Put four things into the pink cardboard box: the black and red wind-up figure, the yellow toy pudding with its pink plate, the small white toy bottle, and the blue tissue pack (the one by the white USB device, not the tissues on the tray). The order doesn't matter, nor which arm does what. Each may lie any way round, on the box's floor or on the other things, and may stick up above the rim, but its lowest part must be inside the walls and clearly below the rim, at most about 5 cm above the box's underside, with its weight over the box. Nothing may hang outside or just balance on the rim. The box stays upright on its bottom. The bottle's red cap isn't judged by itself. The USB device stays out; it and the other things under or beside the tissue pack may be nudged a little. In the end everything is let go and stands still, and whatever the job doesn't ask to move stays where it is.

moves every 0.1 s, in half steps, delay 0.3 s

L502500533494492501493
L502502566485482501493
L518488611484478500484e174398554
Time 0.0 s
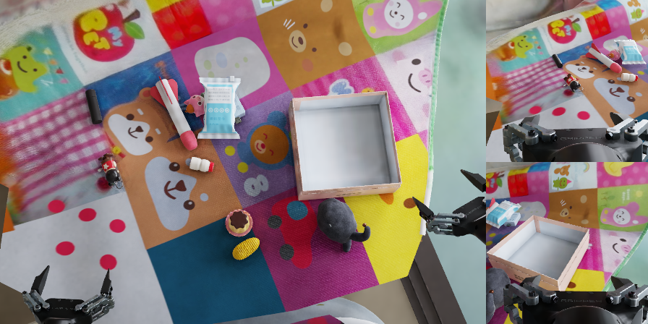C573 R584766324459557572587499550104e609726180 L426767289502558581600502496104e465728148

L526510620467472500488e124400651
L548524631455462499482e153462766
L561534640444456501488e224532863
L554580618430450508482e307562894
L540622598421446514488e388582899
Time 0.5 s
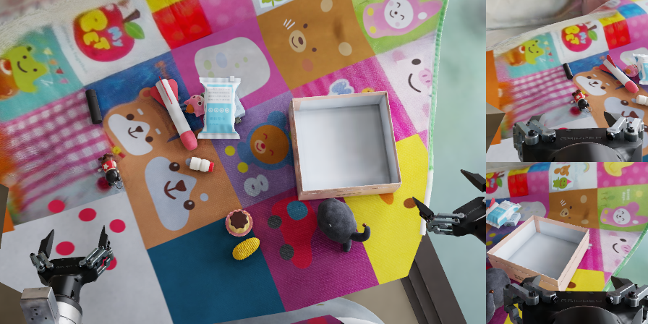C573 R584766324459557572587499550104e609726180 L426763308492560580599498511086e436726157

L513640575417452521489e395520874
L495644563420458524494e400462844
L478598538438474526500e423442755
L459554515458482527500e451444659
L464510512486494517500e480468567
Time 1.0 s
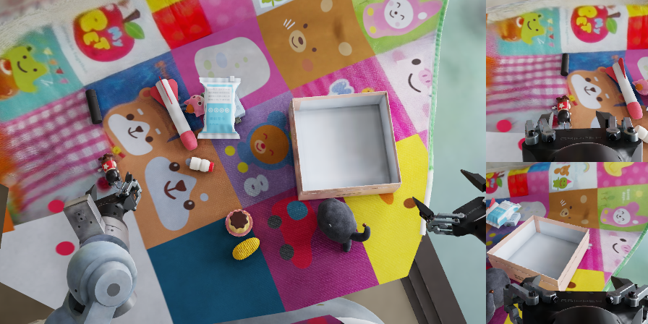C573 R584766324459557572587499550104e609726180 L436776330482577561592491538065e412737199

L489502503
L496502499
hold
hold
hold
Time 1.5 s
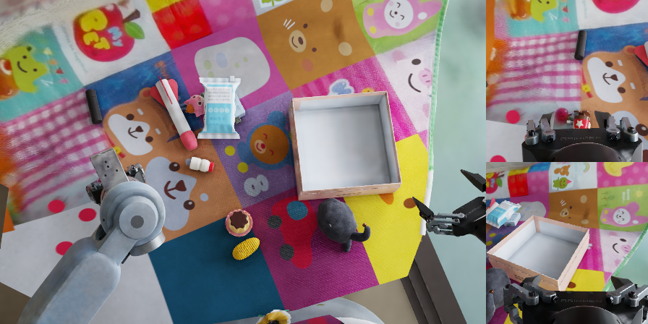C573 R584766324459557572587499550104e609726180 L432785333468586541588511546063e403731228

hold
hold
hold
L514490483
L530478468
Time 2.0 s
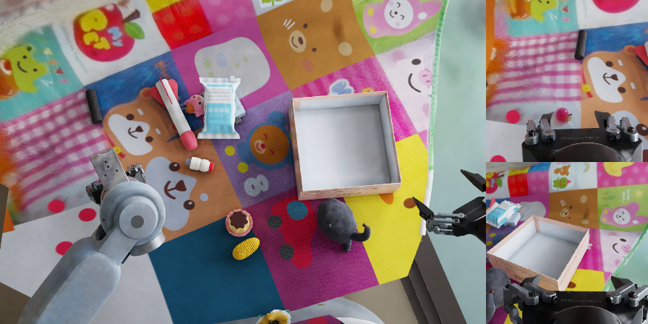C573 R584766324459557572587499550104e609726180 L432786333468586541588511546063e402730228

L557478450e442388554
L569484435501500502500e449370576
L562504439
L543514457
L524514477
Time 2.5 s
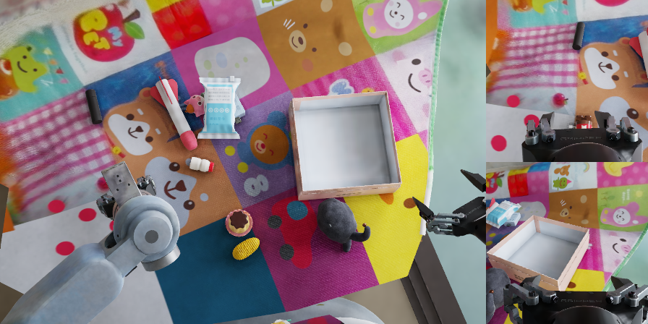C573 R584766324459557572587499550104e609726180 L440784324468586540587510548063e396718234

L512502493e500486516
L504496501e500490510
L503496503
L506498501
L504498501
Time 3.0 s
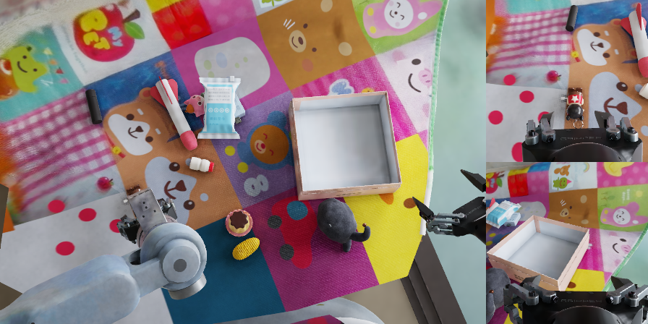C573 R584766324459557572587499550104e609726180 L447786316467586540587512547063e393707243

L504498501
L504498501
L504498501
L504498501
L504498501
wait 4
L493520511
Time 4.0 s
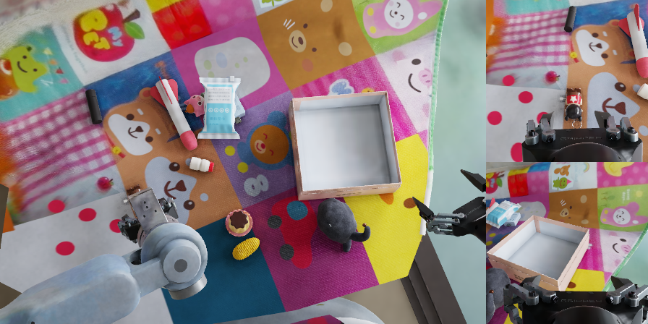C573 R584766324459557572587499550104e609726180 L448786317467586540588511547063e393706243

L485540519
L477552519
L477552517
L483540512
L486530509e501492513
L493516504498498500460e499488514
L493504504500498502460
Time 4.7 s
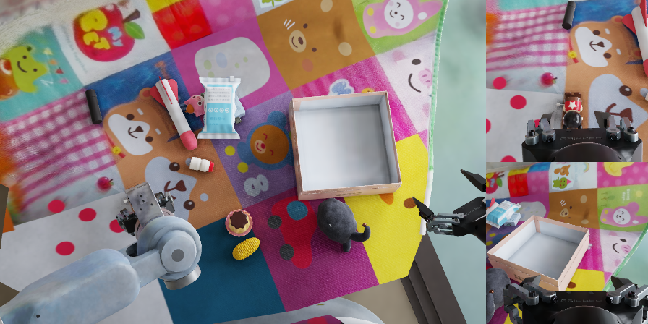C573 R584766324459557572587499550104e609726180 L445794321468586541588511547063e394708244

L495502503500500500460
L496502499500500500468
L496502499500500500472
L496502499500500502472
L496502499500500502472
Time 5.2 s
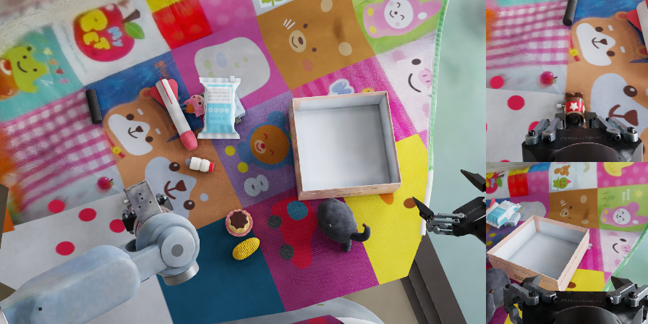C573 R584766324459557572587499550104e609726180 L444797322468586540588511547029e394707245

L496502499
L496502499
L496502499
L496502499
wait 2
L502468500
L506436501
L536402523502526499490
L558394531502550499490
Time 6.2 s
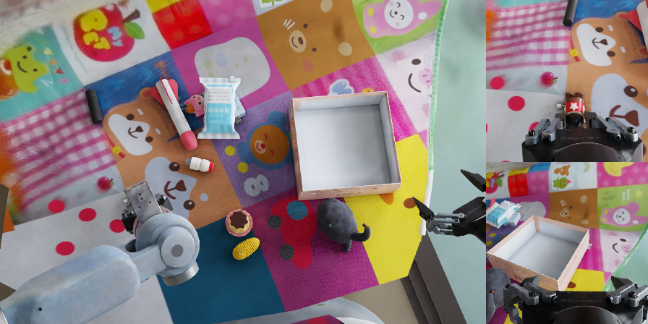C573 R584766324459557572587499550104e609726180 L443797322467586539587512547029e394706245

L583412539505558497490
L602436545505560497490
L612462548502560499490
L613476550502560499490
L612490548502558499490
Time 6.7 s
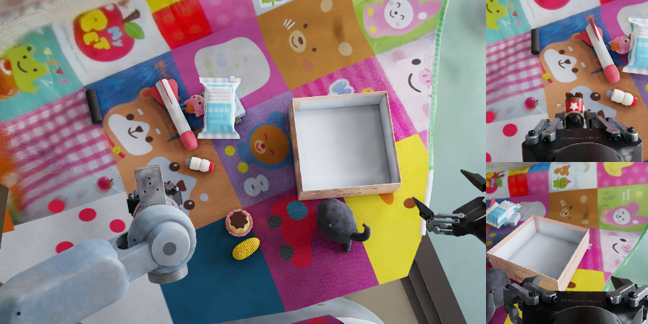C573 R584766324459557572587499550104e609726180 L456778327482586547598512515029e392698246

L610494547502558500490
L610496547500558500490
L607496551500558500490e537448583
L605496550502556500490e549408596
L600494553503558503490
